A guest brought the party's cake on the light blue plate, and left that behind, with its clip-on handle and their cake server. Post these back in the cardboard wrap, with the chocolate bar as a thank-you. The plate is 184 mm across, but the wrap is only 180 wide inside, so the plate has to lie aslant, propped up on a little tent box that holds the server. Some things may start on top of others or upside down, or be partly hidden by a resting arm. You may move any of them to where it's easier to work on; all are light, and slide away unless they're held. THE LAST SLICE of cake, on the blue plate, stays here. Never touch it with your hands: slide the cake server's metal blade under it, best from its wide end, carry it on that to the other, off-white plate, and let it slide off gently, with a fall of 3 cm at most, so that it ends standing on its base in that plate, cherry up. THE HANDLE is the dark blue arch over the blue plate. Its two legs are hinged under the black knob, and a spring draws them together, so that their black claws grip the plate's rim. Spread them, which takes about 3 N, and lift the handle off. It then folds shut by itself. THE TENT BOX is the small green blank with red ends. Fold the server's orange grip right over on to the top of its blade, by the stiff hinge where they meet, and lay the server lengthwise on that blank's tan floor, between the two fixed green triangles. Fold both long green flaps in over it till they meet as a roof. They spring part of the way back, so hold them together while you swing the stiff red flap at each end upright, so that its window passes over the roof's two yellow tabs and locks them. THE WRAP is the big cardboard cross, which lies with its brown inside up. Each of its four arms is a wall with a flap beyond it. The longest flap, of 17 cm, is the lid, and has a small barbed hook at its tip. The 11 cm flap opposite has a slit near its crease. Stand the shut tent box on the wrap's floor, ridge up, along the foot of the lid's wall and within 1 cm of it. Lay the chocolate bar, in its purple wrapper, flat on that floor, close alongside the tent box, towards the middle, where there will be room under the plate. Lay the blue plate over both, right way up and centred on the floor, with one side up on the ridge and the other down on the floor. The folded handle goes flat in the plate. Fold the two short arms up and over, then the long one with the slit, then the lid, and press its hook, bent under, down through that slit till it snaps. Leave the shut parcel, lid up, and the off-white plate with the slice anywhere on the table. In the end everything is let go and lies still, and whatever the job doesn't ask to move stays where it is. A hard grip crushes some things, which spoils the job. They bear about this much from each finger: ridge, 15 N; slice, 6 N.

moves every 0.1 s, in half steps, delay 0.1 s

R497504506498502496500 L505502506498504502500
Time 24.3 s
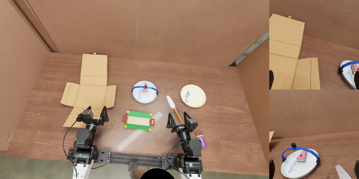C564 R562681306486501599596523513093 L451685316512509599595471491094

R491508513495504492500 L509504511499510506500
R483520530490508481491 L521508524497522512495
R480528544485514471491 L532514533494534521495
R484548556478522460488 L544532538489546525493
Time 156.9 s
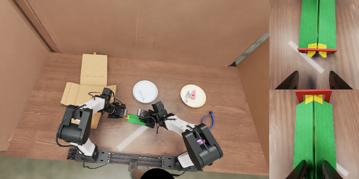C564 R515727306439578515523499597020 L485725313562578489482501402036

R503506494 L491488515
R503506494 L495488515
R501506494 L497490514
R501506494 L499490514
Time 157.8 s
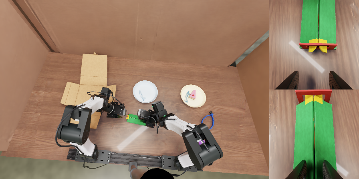C564 R515727306439578515523499597020 L484724314562578490481502402036

R503506494 L499494506
R503506494 L500496502
R501506494
R501506494
R501506494
R503506494
R503506494 L500496502
R501506494 L500494502
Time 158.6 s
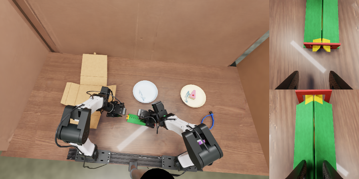C564 R515727306439578515523499597020 L484724315562578491482503402036

R502504496498500498515 L500490502500500498506
R502502496498500498515 L500484500500500498506
R500500500500500498526 L500480502500500498510
R498494504502500500519 L500478504502500500507
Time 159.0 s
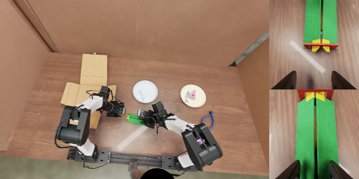C564 R516728306440579513522501597039 L484722315562578490482502402043

R495482509502500500519 L502480504502500500509
R489466515504500502510 L502482502502500500506
R490436519506500503505 L506486499500500500509
R490408523509500505500 L508488499500500500506
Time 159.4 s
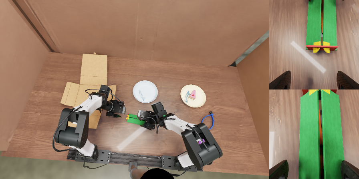C564 R517729303442581510523504597061 L484718316562578491482503402055

R515408527515500509500 L521492494501500506510
R534414533524500514500 L533496491499500512507
R532430533524498514500 L531502489499500512500
R540450520522494514500 L529510491497496514507
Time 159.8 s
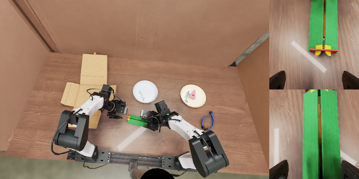C564 R522722302445583509525507596061 L487716314561579490480504402066

R551468507517492512500 L529514493500496516507
R566474501515492512500 L535516488498496518500
R541470506519490512500 L523514492497496514500
R539472508524488514493 L527516491500494516508
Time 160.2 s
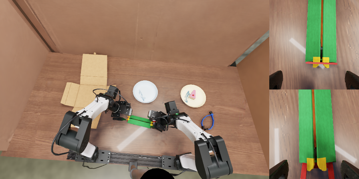C564 R534723300445583509528508596061 L492717312556582489478502402073

R549476505522488516493 L535518492502494518508
R545478507520490516500 L535516488500496518500
R527480513524486520485 L537518488500494520507
R514484515524486522485 L541520492500494522507
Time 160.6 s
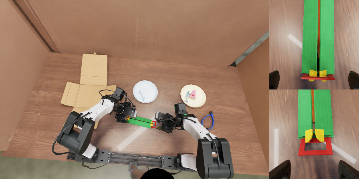C564 R543723298442581510527507596052 L498718310551586490478501403082

R505484514520488520493 L534520495500494518500
R499480514518490518495 L528526497500492516500
R496478517518492514495 L522536496498492516500
R496478519515496512500 L523538494497494514500
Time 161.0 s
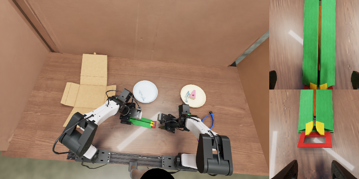C564 R545725298438578510522505597038 L503718309546588492478502403087

R496478519513496513500 L520534496497494512500
R496478519513498511500 L516532498497494510500
R496478521513498511500 L516532498497496508500
R496476521513500509500 L516532496497496508500
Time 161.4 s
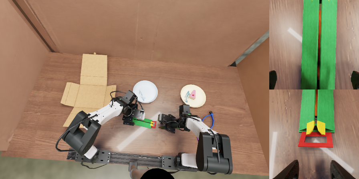C564 R545725298436576510521505598037 L507720308544590492479502402087

R496476521513500509500 L514532495497498508500
R496476521513500509500 L514530497499498506500
R496478521513500509500 L512530499499498506500
R496476521513500509500 L508528497497496508500
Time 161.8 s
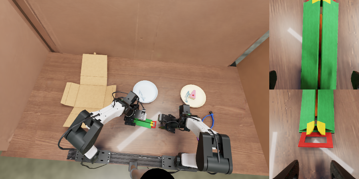C564 R545725298436576510521505598037 L509721308544590492479502402087

R496476521513500509500 L504528496497498508500
R496476521513500509500 L504524498497498508500
R496476521513500509500 L504524498499498506500
R496476521513500509500 L504524498499498506500
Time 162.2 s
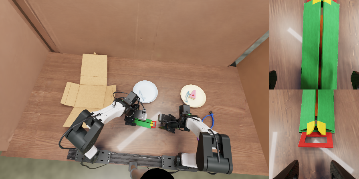C564 R545725297436576510521505598037 L509722308543590492479501402087

R496476521513500509500 L502524496497498506500
R498478518511500507500 L499524494497498508500
R498480516511500507500 L501524494497498508500
R498480518511500505500 L499524494497498508500
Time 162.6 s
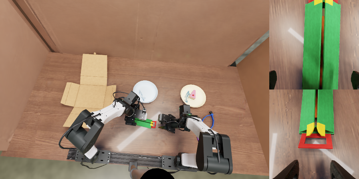C564 R545724298435575510521504598037 L509722308544590492479502402087

R498482518511500505500 L501524494497498508500
R498482518511500505500 L501524494497498506500
R498482516511500505500 L501524494497498506500
R498482516511500505500 L499524494497498508500
R498482516511500505500 L499524494497500506500
R498482516511500505500 L499524494497500506500
R498482516511500505500 L499524494497500506500
R500482516510500503500 L501524494497500506500
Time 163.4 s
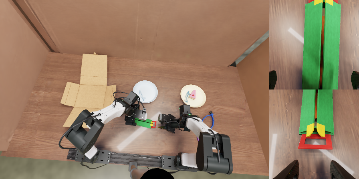C564 R545724298434575511521504598037 L509722308544590493480502402087

R499486514508498503500 L501524494497500506500
R501488512506498501500 L501520494499498506500
R501492512 L502518496499498506500
R501492512 L500518496499498506500
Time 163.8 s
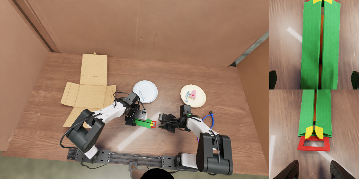C564 R544723298433573512520502598037 L509723308543590492479501402087

R501492512 L500518496
R501492512 L500518496
R501492512 L500516496
R501492512 L500516496
R503498510 L499522494
R503504508 L499530492
R506522501502504500500 L499546488498502504500
R508534495 L494562479495502507500
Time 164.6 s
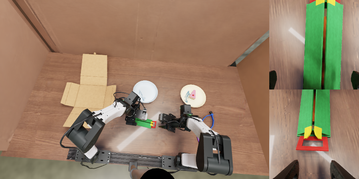C564 R545723300433573514520500598037 L510723309544590494480503402087

R506538481494504501500 L487562471491502511500
R503540474490502501500 L484560465491504511500
R504536478494502501500 L487552471495504509500
R504536478494502501500 L485552471495504509500
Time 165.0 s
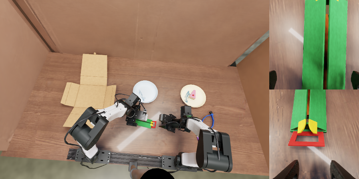C564 R546727300434573517522498597037 L511728309544590493479503402087

R502532478494502501500 L485552471493502509500
R502528478494502501500 L485548471493504509500
R500522480492502501500 L485542473493502509500
R500516482492500501500 L485534473495502509500
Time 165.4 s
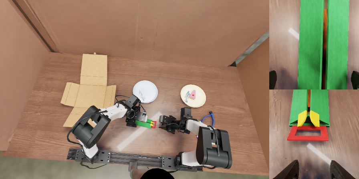C564 R547730299434573517523498597037 L511731308544590493479503402087

R498514484494500501500 L487530475495502509500
R499512486 L488528477495502509500
R499512486 L490522481495502509490
R499512486 L490520483495502509490
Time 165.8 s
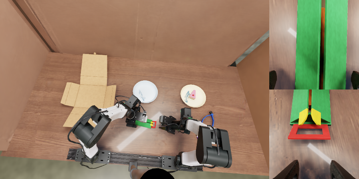C564 R547731299434573517523498597037 L511732308544590493478503402084

R499512486 L492518483495502509488
R499512486 L494514484497502506493
R499512486 L495514488497502506494
R499508488 L495514488497502506500
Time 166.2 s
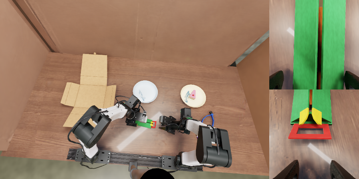C564 R547731298434573517523499597037 L510732307543590492478502402070

R499504492 L497512490497502506500
R500502496 L497512492
R500502496 L499512492
R500502496 L499512494
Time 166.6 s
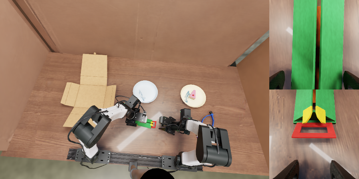C564 R547732297433573516523500597037 L510732307543590491478501402068

L499512492
L499512492
L499512492
L499512492
L499512492
L497512494
L496510496
